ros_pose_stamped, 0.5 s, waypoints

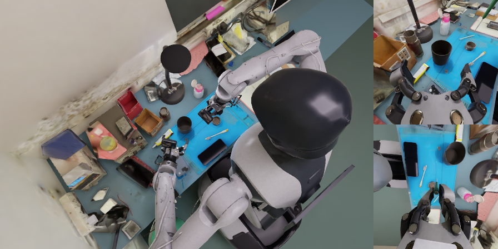R 320 4 229, 0 37 -93, 100 8 3, 12. L 345 203 131, 61 -73 -31, -77 -64 1, 120. Camera 113 308 1296, 21 -16 -96, -62 -78 -1
right_pose: {position: {x: 0.3202, y: 0.0042, z: 0.2290}, orientation: {x: -0.663, y: -0.725, z: -0.139, w: 0.127}}
right_gripper: {position: 0.0117}
left_pose: {position: {x: 0.3451, y: 0.2034, z: 0.1311}, orientation: {x: 0.735, y: -0.338, z: 0.531, w: 0.253}}
left_gripper: {position: 0.1199}

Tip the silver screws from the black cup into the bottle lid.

right_pose: {position: {x: 0.3540, y: 0.0712, z: 0.2121}, orientation: {x: -0.594, y: -0.775, z: -0.189, w: 0.106}}
right_gripper: {position: 0.0000}
left_pose: {position: {x: 0.3297, y: 0.2677, z: 0.1747}, orientation: {x: 0.789, y: -0.345, z: 0.465, w: 0.206}}
left_gripper: {position: 0.1206}
